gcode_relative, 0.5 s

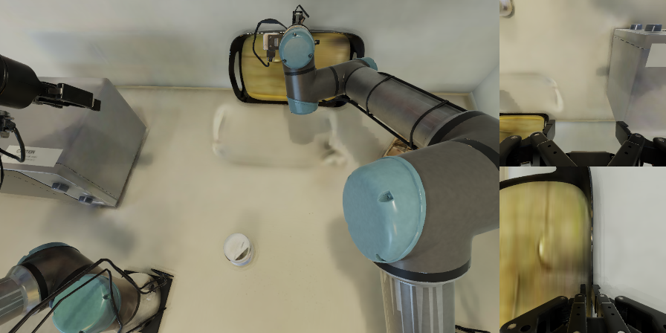R 827 23 270, 87 3 -48, 48 2 87, 12. L 373 450 418, 45 -1 -89, 1 100 -1, 87. Camera 87 1 781, 44 16 -88, 16 -98 -10

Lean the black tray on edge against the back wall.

T1 G91 G1 X-77.2 Y-2.5 Z42.2 A0.0 B0.0 C0.0 S80.5
T2 G91 G1 X0.0 Y0.0 Z0.0 A0.0 B0.0 C0.0 S87.6
